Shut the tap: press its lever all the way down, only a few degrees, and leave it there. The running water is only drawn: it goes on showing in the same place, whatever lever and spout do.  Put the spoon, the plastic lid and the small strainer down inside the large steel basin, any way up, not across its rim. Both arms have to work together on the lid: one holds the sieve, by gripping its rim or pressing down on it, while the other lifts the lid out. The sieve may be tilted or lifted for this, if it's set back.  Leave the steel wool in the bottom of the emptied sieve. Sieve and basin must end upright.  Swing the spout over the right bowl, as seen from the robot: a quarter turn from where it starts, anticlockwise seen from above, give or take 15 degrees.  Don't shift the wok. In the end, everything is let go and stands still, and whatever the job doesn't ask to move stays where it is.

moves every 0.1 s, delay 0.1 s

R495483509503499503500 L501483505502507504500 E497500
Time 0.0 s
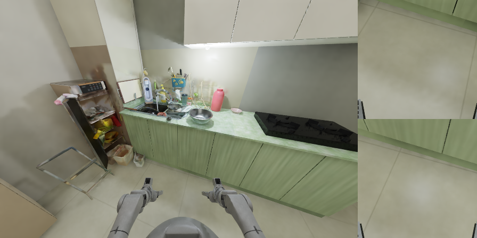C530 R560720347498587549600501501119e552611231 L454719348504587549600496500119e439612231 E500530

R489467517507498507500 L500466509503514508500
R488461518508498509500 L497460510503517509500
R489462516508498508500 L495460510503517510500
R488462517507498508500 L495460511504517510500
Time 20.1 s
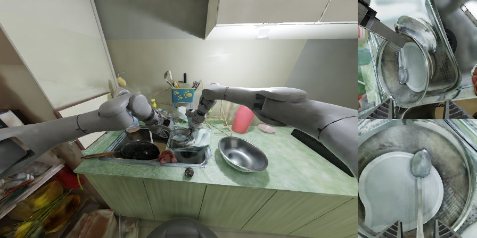C530 R518631413474593524570501572034e575542325 L482602385526579556465561429055e389539295 E500530

R496498502
R498499500
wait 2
R497505501
R496511503501500500500
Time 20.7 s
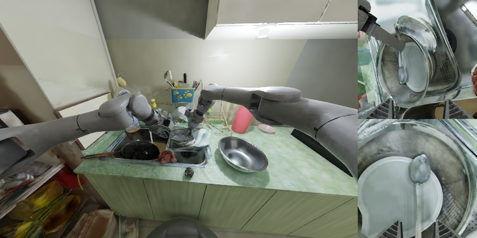C530 R516631414473593525570501572034e572542325 L482602385526579556465561429055e389539295 E500530

R496515503
R496517503
R496517504
R496517503
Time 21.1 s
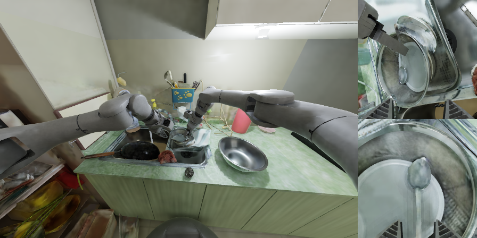C530 R514635416473593526570500572034e570544325 L482602385526579556465561429055e389539295 E500530

R498511501500499499494
R500506499500499499494
R501504499500500500488
R501503500500500500488
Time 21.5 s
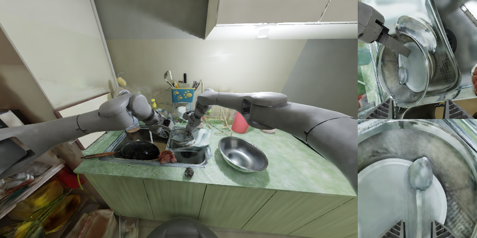C530 R513638417473593526569500572025e567546325 L482602385526579556465561429055e389539295 E500530

R501503500500500500488
R501502500500500500491
R501502499500500500493
R501501500500500500495
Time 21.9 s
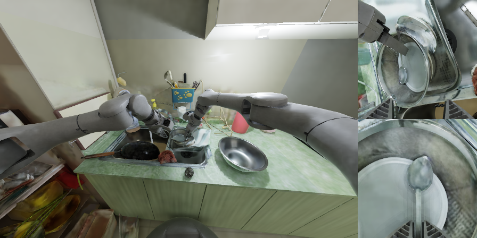C530 R514638417473593526569500572008e567546325 L482602385526579556465561429055e389539295 E500530

R500501500499500500495
R500501500500500500495
R506479496500500499504
R513457491
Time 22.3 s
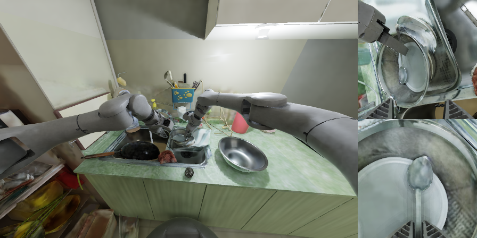C530 R514638416473593525569500572008e569545325 L482602385526579556465561429055e389539295 E500530

R526451486501499501500
R537458480
R545463477501499501500e558469483
R544463477501498501500e554467478
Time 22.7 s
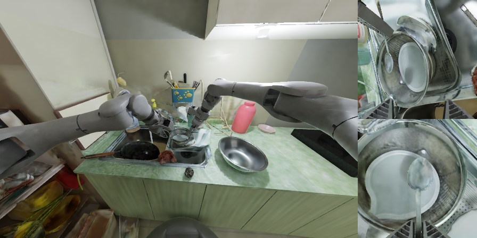C530 R524623408472593524567501574008e585536322 L482602385526579556465561429055e388539295 E500530

R542457482503498501500
R539458478502498502500
R543463476
R543463476501499500500
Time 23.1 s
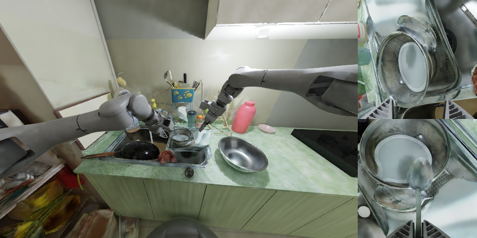C530 R540608398470592525565501576008e604526312 L482602385526579556465561429055e388539295 E500530

R542463476501498501500e533477465
R541463476502498501500e531479463
R538456481504498502500
R538458478502498502500
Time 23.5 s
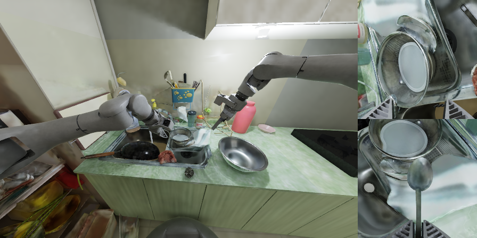C530 R557596388469592524562501578008e617519299 L482602385526579556465561429055e388539295 E500530

R539461477502499502500
R537461477502498502500
R537461476502498502500
R536460477503498502500
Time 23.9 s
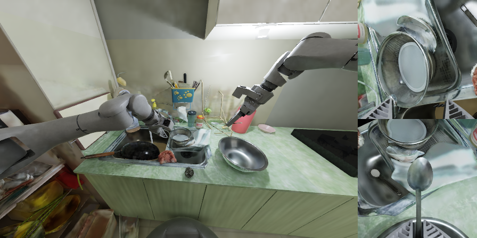C530 R574582377467591524560501580008e625517286 L482602385526579556465561429055e388539295 E500530

R520474487e507494478
R504487498e502492491
R499488504
R498495502
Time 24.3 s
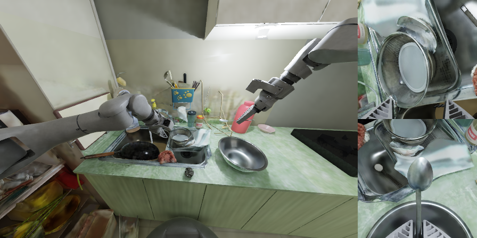C530 R581575372465590525559500581008e628516278 L482602385526579556465561429055e388539295 E500530

R498497501
R498498500
R499498500
hold
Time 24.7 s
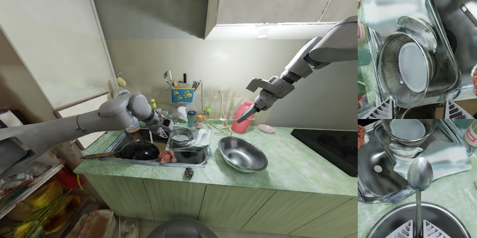C530 R581574373465590525559500581008e628516278 L482602385526579556465561429055e388539295 E500530

hold
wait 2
R505512501499499499500e501505500
R518544502499497497500e504519496
R533583498498495495500e507535489
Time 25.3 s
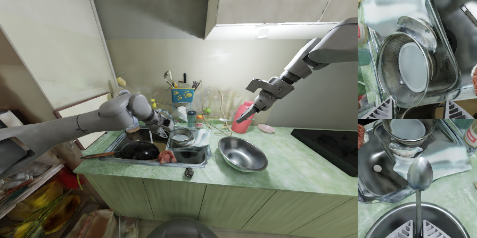C530 R582577373466590525557499582008e628518277 L482602385526579556465561429055e388539295 E500530

R539608485496492494500e508545482
R536613469494490495500e506545478
R527601460494491496500e504537476
R517568467495494498500e502523482
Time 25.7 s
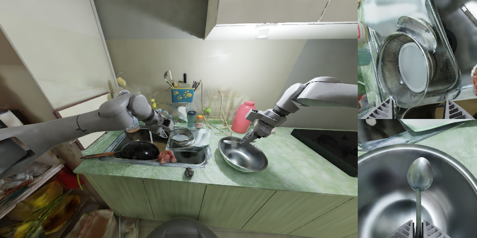C530 R597617367471594517547498588008e631532271 L482602385526579556465561429055e388539295 E500530

R506528485498497499500e501510492
R503509495
R502503499
R503500501
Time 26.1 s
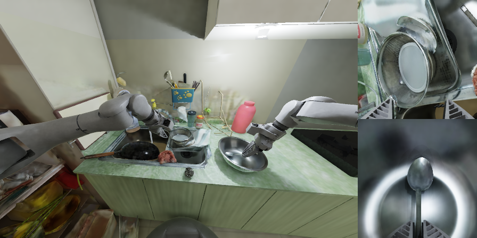C530 R599629360471595513544501590008e631537267 L482602385526579556465561429055e388539295 E500530

R502500501
R502501500
R502501500
hold
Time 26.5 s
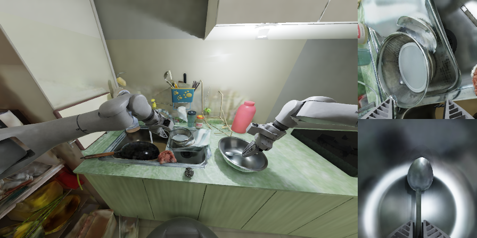C530 R600629361471595514544500590008e631537267 L482602385526579556465561429055e388539295 E500530

hold
R502501501500501500523
R502501502500501500523
R501500501499500500515
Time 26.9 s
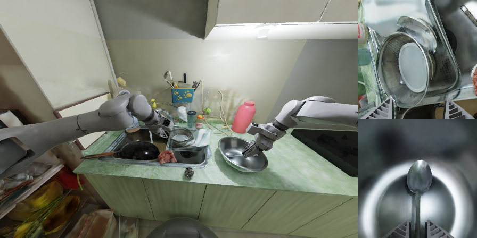C530 R600629361472595514544500590021e631537267 L482602385526579556465561429055e388539295 E500530

hold
R492480504499501501500
R485459509
R474452518502504502494
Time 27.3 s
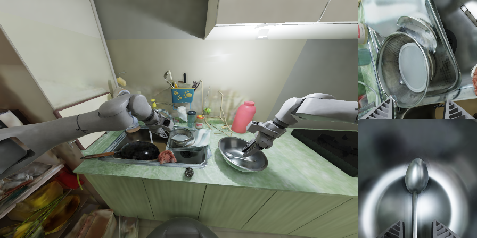C530 R599624363472595513545501589029e631535269 L482602385526579556465561429055e388539295 E500530

R466457520503506504494
R463464520503508504488e495472516
R461467520502509504488e494470518
R461460525504508502490
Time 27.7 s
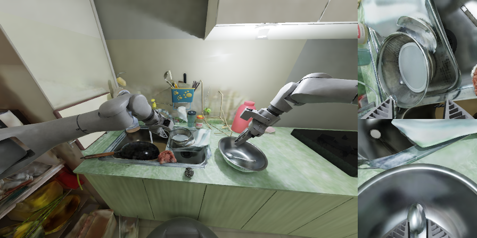C530 R585608370468593519553501585015e630527275 L482602385526579556465561429055e388539295 E500530

R460466522503508503494
R461472518502509503495
R462474517502509503500
R462474517501509503500
